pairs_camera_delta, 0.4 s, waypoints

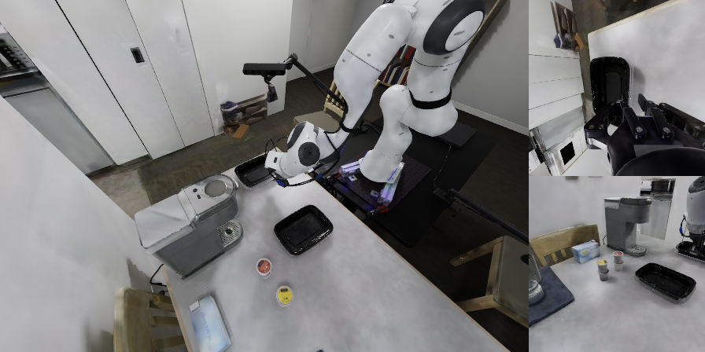R 42 -1 888, -26 18 95, 46 89 -5, 33. Camera 746, 0 -66 -75

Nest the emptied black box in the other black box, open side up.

position x=-17 y=+6 z=-3 rotation rx=-1.1 ry=-1.7 rz=+0.2 grip=-1
